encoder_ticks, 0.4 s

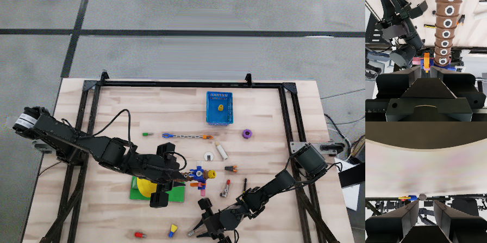R joints 35 124 51 42 8 5, -269 -31 19, -38 78 -50, -90 -43 0, 22. L joints -20 90 75 -26 -9 -12, -134 29 248, -11 -77 -63, 99 -9 -7, 15. Camera -296 25 1045, 42 0 -91, 1 -100 0
2450,3461,2632,2525,2138,2107,22,1822,3068,2905,1756,1945,1906,15

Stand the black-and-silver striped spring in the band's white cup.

2448,3488,2662,2524,2137,2103,23,1822,3068,2905,1756,1945,1906,14
